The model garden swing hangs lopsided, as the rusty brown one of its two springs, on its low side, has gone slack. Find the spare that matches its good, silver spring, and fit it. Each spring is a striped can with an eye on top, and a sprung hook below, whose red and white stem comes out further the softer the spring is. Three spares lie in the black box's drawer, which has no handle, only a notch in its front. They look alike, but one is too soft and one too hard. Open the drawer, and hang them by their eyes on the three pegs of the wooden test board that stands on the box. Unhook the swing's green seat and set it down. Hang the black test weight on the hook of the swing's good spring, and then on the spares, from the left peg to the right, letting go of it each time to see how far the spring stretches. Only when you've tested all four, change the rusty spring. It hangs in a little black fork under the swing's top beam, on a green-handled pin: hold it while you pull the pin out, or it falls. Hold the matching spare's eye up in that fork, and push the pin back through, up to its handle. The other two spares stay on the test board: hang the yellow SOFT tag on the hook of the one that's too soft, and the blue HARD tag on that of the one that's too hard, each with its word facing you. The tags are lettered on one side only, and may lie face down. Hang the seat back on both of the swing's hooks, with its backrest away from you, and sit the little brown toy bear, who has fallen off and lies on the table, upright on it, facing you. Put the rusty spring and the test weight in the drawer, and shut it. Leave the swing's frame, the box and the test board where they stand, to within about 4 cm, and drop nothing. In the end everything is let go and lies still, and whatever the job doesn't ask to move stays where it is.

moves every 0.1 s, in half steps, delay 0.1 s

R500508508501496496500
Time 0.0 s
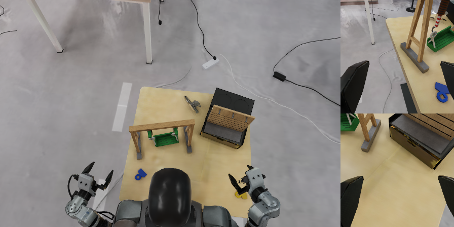C566 R574721287467557575592502539082e576719224 L438725291539528587592496460082e453733227

R499514516503492493500
R500520522502490489500
R502522524501492486500e503492493
R503524526503492485500e504488491
R497522525504488487500
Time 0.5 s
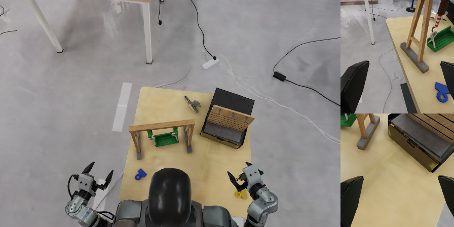C566 R574725291467558574590497543082e576720225 L438725291539528587592496460082e453733227

R496514523504490489500
R498516521501492486500
R500520522503494483500
R501522524503492481500
R501520526504492479500
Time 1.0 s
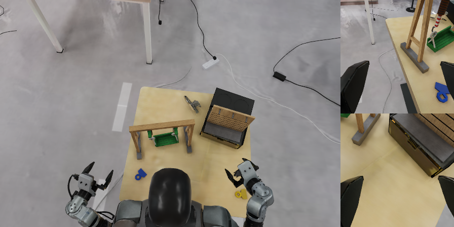C566 R573731295466560572586489549082e576719225 L438725291539528587592496460082e453733227

R501520524502492479500
R499520525504494479460
R499520525504494477460
R499520527503494475468
R499520527503494475486
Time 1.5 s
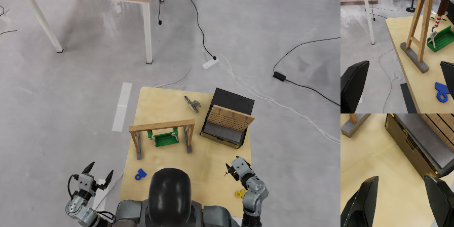C566 R572736300471564572581477553044e577719226 L438725291539528587592496460082e453733227

R500514520503496481495
R499512518502496479500
R500514522504496477500
R497516525505494473500
R497516525505494475500
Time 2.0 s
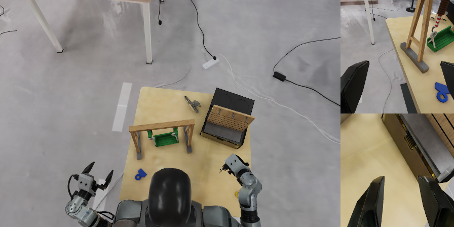C566 R572741304478567571575465556035e578719229 L438725291539528587592496460082e453733227

R497516525505496473500
R497516525505496471500
R497518525504498469500e512492522
R498512521503498475500
R496512521503498475500
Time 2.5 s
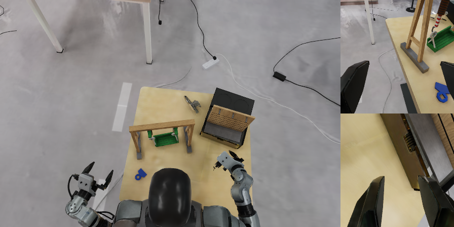C566 R571747309489569571565451558035e579719233 L438725291539528587592496460082e453733227

R496512523505498473500
R497514525506498468500
R499510518503498475500
R499508518503498475500
R501508518505500475500
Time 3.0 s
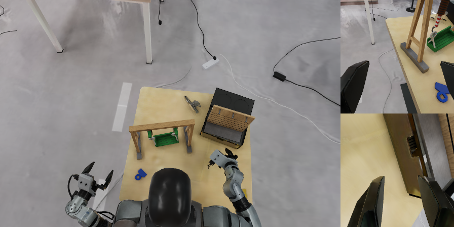C566 R569751313499570572555440558035e580719238 L438725291539528587592496460082e453733227

R500510520505500473500
R499508518505500475500
R501500514505500483500
R502500512505500485500
R499498516507500482500
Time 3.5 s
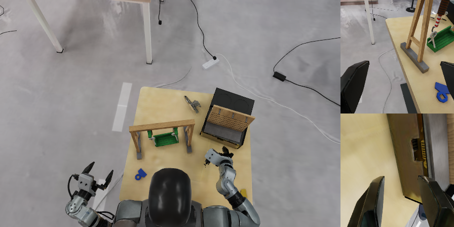C566 R569755316509569572545432559035e580720244 L438725291539528587592496460082e453733227

R497498519506500480500
R499498516507500482500
R501498514505500483500
R499496514507500484500
R498492513506500489500
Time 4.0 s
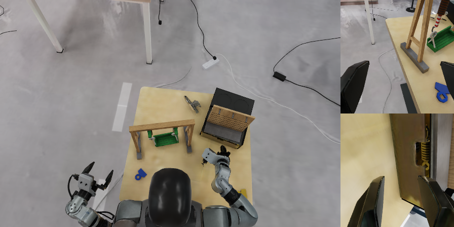C566 R568757318517567572537427558035e579721248 L438725291539528587592496460082e453733227

R498492513506500489500
R501490514508500488500
R499492514508498488500
R499490514506498489500
R497488517506498489500
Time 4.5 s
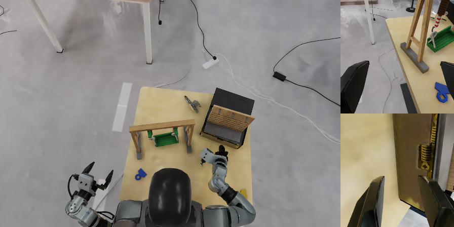C566 R568759319522565573531425558035e578722250 L438725291539528587592496460082e453733227

R497490515506500489500
R498492513506500491500
R498492513508500490500
R498488513509500492500
R497488515508500490500
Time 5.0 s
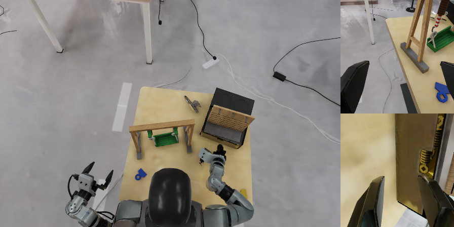C566 R568760320525564573526423558035e576723252 L438725291539528587592496460082e453733227

R497486517506498491500
R497488517506498489500
R498488513507498493500
R500488510507500495500
R498484511507500497500
